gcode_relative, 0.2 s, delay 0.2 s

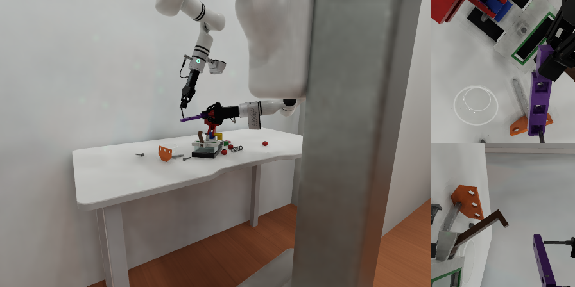R 318 75 168, 66 74 -12, 2 15 99, 16. L 339 158 209, 7 35 -93, -98 18 -1, 11. Camera -428 576 273, 78 -58 -24, -60 -80 0

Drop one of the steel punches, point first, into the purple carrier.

T1 G91 G1 X0.0 Y0.0 Z0.0 A0.0 B0.0 C0.0 S2.3
T2 G91 G1 X-0.1 Y-1.7 Z-2.8 A-0.8 B-1.0 C-0.6 S0.0
